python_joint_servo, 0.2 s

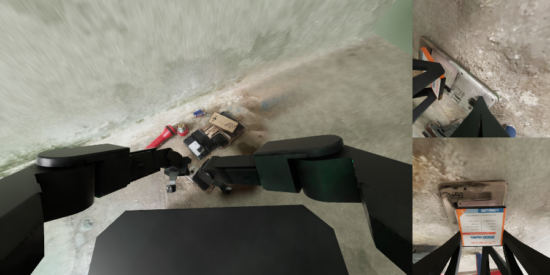R joints -39 3 107 -50 112 9 -30, 448 38 31, 10 26 -96, -79 60 8, 48. L joints 38 -15 -97 39 -76 2 34, 478 96 19, -6 -43 -90, 13 89 -43, 0. Torso joints 323. Base. Camera 222 22 766, 49 -1 -87, -3 -100 -1
right.servo_j([-0.686, 0.058, 1.870, -0.869, 1.955, 0.153, -0.526])
right.gripper.move(0.048)
left.servo_j([0.663, -0.269, -1.685, 0.679, -1.321, 0.044, 0.591])
left.gripper.move(0.000)
torso.move(0.323)
base.move(0.000, 0.000, 0.000)

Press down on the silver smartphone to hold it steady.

right.servo_j([-0.683, 0.058, 1.870, -0.857, 1.955, 0.143, -0.521])
right.gripper.move(0.041)
left.servo_j([0.659, -0.262, -1.687, 0.668, -1.321, 0.028, 0.590])
base.move(0.000, 0.000, 0.001)
